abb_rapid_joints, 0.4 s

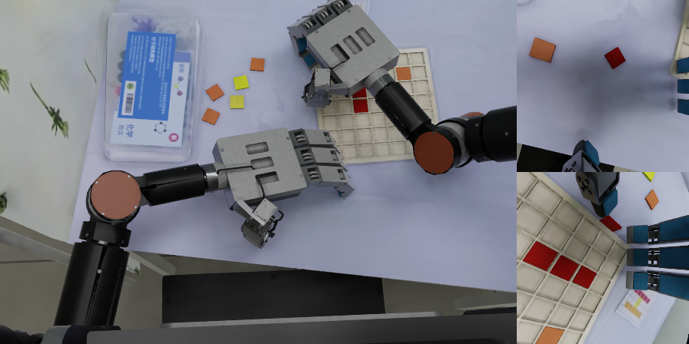R joints -39 88 141 55 -56 -60 -36, 525 -81 27, 4 0 -100, -100 4 -4, 28, tips -101 -66 136, -95 -106 132, -70 -122 129, -44 -137 125. L joints -83 -111 -76 94 -49 -66 -103, 271 -3 34, -12 15 -98, 70 -69 -19, 142, tips -105 37 147, -155 202 129, -125 219 128, -94 234 127. Camera 85 36 907, 28 -1 -96, -4 -100 0
T_ROB_R: MoveAbsJ [-39.0,87.6,141.4,54.7,-56.1,-60.4,-36.2], vmax, fine, tool0;
T_ROB_R: g_MoveTo 28.0;
T_ROB_R: Set_thumb [-101.0,-65.5,135.9];
T_ROB_R: Set_index [-95.4,-105.6,132.0];
T_ROB_R: Set_middle [-69.9,-122.0,128.7];
T_ROB_R: Set_ring [-43.7,-137.2,124.9];
T_ROB_L: MoveAbsJ [-82.9,-111.5,-75.6,93.8,-48.8,-65.7,-102.5], vmax, fine, tool0;
T_ROB_L: g_MoveTo 141.6;
T_ROB_L: Set_thumb [-104.9,36.8,146.9];
T_ROB_L: Set_index [-154.8,201.5,129.3];
T_ROB_L: Set_middle [-125.0,218.5,128.1];
T_ROB_L: Set_ring [-94.1,233.8,127.1];

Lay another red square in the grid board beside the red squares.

T_ROB_R: MoveAbsJ [-40.2,88.1,141.2,52.7,-57.0,-60.3,-35.0], vmax, fine, tool0;
T_ROB_R: g_MoveTo 26.0;
T_ROB_R: Set_thumb [-101.1,-65.8,135.7];
T_ROB_R: Set_index [-95.3,-105.5,132.0];
T_ROB_R: Set_middle [-69.8,-121.9,128.7];
T_ROB_R: Set_ring [-43.6,-137.1,124.7];
T_ROB_L: g_MoveTo 141.9;
T_ROB_L: Set_index [-154.2,200.7,129.9];
T_ROB_L: Set_middle [-124.6,217.9,128.4];
T_ROB_L: Set_ring [-93.6,233.0,127.6];
